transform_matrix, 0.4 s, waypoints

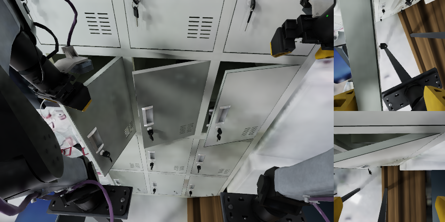R 275 -277 309, 48 -2 -88, -1 -100 1, 93. L 165 271 203, 16 -21 -96, -38 -92 14, 57. Camera -143 25 525, 68 3 -73, 6 -100 2
right matrix: 0.876 -0.011 0.482 0.275 -0.005 -1.000 -0.015 -0.277 0.482 0.011 -0.876 0.309; gripper: 0.093
left matrix: 0.912 -0.376 0.163 0.165 -0.339 -0.916 -0.214 0.271 0.230 0.140 -0.963 0.203; gripper: 0.057

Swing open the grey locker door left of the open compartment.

left matrix: 0.918 -0.354 0.177 0.154 -0.299 -0.913 -0.277 0.246 0.260 0.201 -0.945 0.201; gripper: 0.056
